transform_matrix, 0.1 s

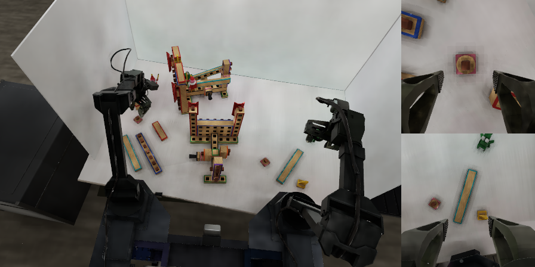R 222 -355 258, 20 -5 -98, -31 -95 -1, 54. L 438 373 58, -20 17 -96, 62 79 1, 61. Camera -197 31 996, 50 3 -87, 7 -100 1
right matrix: 0.930 -0.310 0.195 0.222 -0.306 -0.951 -0.052 -0.355 0.202 -0.011 -0.979 0.258; gripper: 0.054
left matrix: -0.761 0.616 -0.203 0.438 0.592 0.787 0.171 0.373 0.265 0.010 -0.964 0.058; gripper: 0.061

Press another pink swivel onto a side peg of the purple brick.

right matrix: 0.929 -0.320 0.184 0.223 -0.316 -0.947 -0.055 -0.360 0.192 -0.007 -0.981 0.253; gripper: 0.055
left matrix: -0.764 0.610 -0.208 0.433 0.589 0.792 0.158 0.376 0.261 -0.002 -0.965 0.048
